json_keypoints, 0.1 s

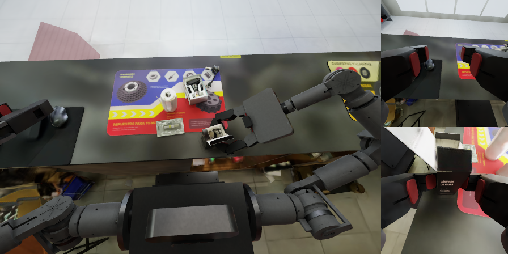R 352 -133 50, -13 70 -70, 98 17 0, 28. L 415 501 273, 80 -1 -60, -1 -100 0, 106. Base. Camera 165 6 704, 36 -4 -93, -5 -100 2
{"right": {"points": [367.2, -217.1, 133.5, 328.6, -136.7, 49.7, 375.5, -128.5, 49.6]}, "left": {"points": [319.0, 502.0, 345.2, 414.3, 438.2, 273.0, 415.4, 564.2, 273.0]}, "base": [0.0, 0.0, 0.000]}

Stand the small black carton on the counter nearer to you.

{"right": {"points": [362.6, -216.5, 127.8, 328.9, -135.4, 43.8, 366.2, -128.8, 43.8]}, "left": {"points": [319.1, 502.1, 345.0, 414.4, 438.4, 272.7, 415.4, 564.4, 272.8]}}
